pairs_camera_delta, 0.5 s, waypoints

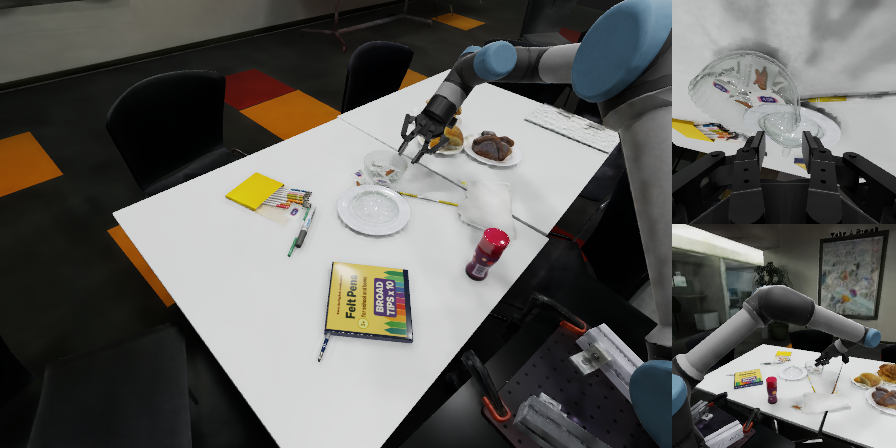R 196 -188 918, -57 82 11, 79 58 -22, 34. Camera 605, 7 -70 -71

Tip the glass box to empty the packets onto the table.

position x=-2 y=+4 z=+1 rotation rx=-0.6 ry=+0.0 rz=+0.0 grip=-1
